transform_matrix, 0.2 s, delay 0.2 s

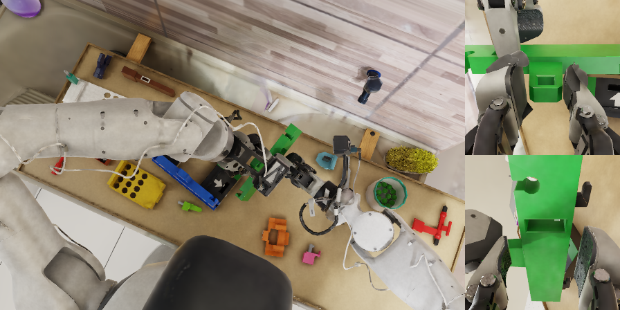R 404 -23 140, 32 91 -25, 22 -33 -92, 58. L 366 17 177, 13 -56 -82, -92 25 -31, 29. Camera 189 1 1060, 19 8 -98, 40 -91 0
right matrix: 0.922 0.221 0.319 0.404 -0.239 -0.325 0.915 -0.023 0.306 -0.919 -0.247 0.140; gripper: 0.058
left matrix: -0.379 -0.917 0.125 0.366 -0.791 0.251 -0.558 0.017 0.480 -0.310 -0.820 0.177; gripper: 0.029

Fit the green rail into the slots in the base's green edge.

right matrix: 0.917 0.256 0.304 0.394 -0.186 -0.399 0.898 -0.072 0.352 -0.880 -0.319 0.151; gripper: 0.059
left matrix: -0.379 -0.917 0.127 0.366 -0.791 0.250 -0.558 0.017 0.480 -0.312 -0.820 0.177; gripper: 0.000
